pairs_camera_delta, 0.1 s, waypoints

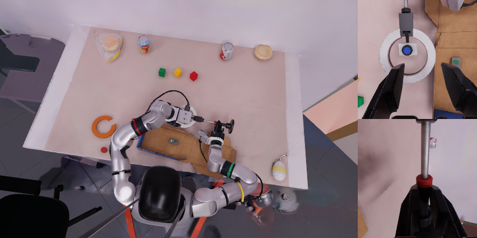R 188 21 1016, 19 -79 59, 6 -59 -81, 13. L 9 1 965, 46 23 86, -24 96 -13, 50. Camera 1057, 2 -36 -93

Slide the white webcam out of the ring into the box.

R: position x=+0 y=+0 z=+0 rotation rx=-0.6 ry=+0.3 rz=+0.6 grip=-13 | L: position x=+2 y=-9 z=+1 rotation rx=+1.2 ry=-0.9 rz=-0.5 grip=+1
